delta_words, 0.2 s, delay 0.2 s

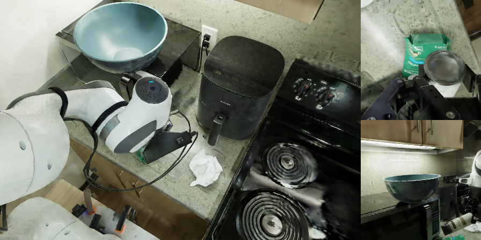R -100 720 386, -13 97 18, -87 -3 -49, 53. Camera 900, 0 84 54, 100 0 0

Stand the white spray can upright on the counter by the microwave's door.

R left 66 down 14 away 21 tipaway 4 ccw 9 tipleft 1 close 40
